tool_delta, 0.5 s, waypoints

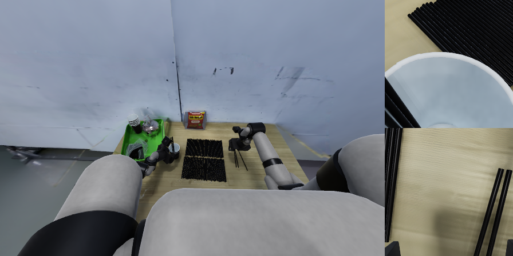R 262 637 435, -14 96 23, 99 12 11, 58. L -108 631 420, 60 49 63, 73 -1 -68, 65. Base. Camera 699, 0 72 69, 100 0 0

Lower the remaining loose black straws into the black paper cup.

R489522521491491506502 L500500500500500500499 B500500500
